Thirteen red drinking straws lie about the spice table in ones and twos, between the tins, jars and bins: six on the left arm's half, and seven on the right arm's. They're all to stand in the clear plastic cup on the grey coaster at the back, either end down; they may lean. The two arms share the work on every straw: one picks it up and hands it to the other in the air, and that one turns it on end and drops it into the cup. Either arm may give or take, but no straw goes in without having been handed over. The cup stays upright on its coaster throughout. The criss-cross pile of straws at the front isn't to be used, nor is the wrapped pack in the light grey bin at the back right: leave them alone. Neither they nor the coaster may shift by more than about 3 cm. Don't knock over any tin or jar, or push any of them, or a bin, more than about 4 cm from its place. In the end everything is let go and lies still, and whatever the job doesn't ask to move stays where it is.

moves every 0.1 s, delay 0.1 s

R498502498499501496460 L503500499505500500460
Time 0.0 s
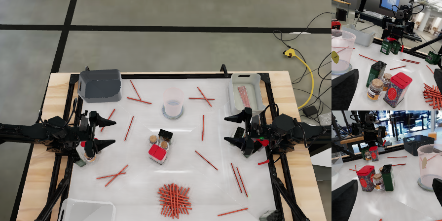C565 R556720335402509515517516597080 L453718333599508507509471405080

R496503496497502493460 L507500499510501500460
R493505494496503489460 L510499498515501500467
R492508493495504486478 L512498498519501500487
R492510493494504485490 L513498497520501501500
R492510493494504485500 L514498498520501501500
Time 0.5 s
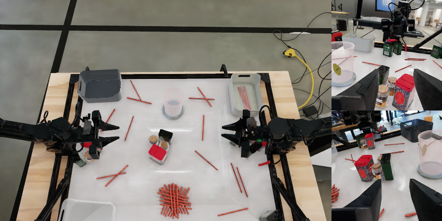C565 R553723332406529519525518595027 L458718332600506507507497400035

R493511493494504485500 L514497497520502500500
R493511493494504485500 L514497498520501500500
R493511493494504485500 L513498498521501500500
R493512493494504485500 L513498498520501500500
R493512493494504485500 L513498497520502500500
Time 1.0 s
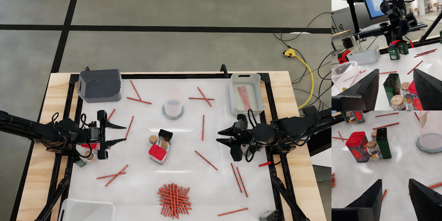C565 R550730329419555521536519591027 L465716331600504507505531405035

R493512493494504485500 L514497497520502501500
R493511493494504485500 L514498497521501501500
R494511493494504484500 L514497497521501500500
R494512493495504484500 L514497497520501500500
R494512493495504485500 L514497498520501500500
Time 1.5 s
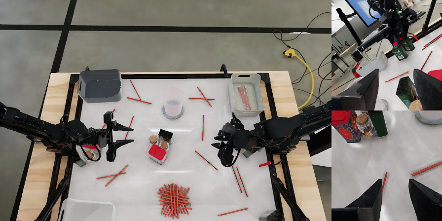C565 R547735326436574520547517587027 L471716329600504505502559420035

R494512494494504485500 L513498497520502500500
R494512493494504485500 L513497497520502500500
R494512493494504485500 L514498497521501501500
R494512494494504485500 L514498497521501501500
R494512494494504485500 L514498497520502500500
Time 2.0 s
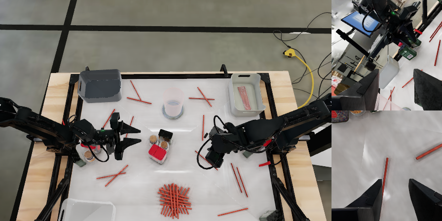C565 R544741322461591515558511581027 L479716328600503503499585448035

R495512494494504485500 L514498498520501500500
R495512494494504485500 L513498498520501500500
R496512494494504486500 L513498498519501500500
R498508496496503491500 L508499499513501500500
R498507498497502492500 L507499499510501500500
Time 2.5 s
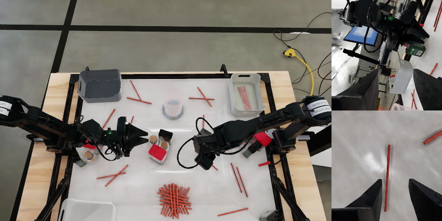C565 R542747320483598508564505577027 L485715326600503501498597475035

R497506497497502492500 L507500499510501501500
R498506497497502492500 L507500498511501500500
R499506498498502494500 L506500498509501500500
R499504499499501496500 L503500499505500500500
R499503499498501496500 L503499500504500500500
